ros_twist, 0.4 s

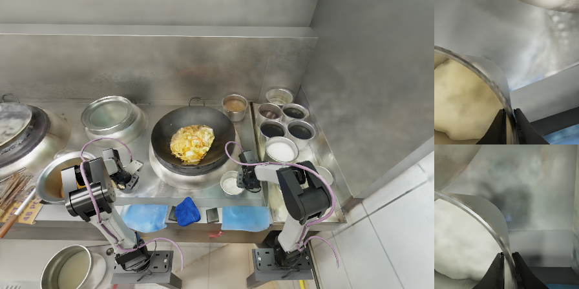R 321 -155 76, 28 7 -96, -8 -99 -10, 6. L 340 387 76, 29 -3 -96, -43 -90 -11, 5. Camera -128 -9 917, 64 -2 -77, -2 -100 1

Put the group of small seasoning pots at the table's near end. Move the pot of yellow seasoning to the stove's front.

right_twist: {linear: {x: 0.012, y: -0.050, z: 0.048}, angular: {x: 0.00, y: 0.00, z: -0.01}}
right_gripper: {position: 0.000}
left_twist: {linear: {x: -0.018, y: -0.096, z: 0.061}, angular: {x: 0.00, y: 0.00, z: -0.01}}
left_gripper: {position: 0.000}
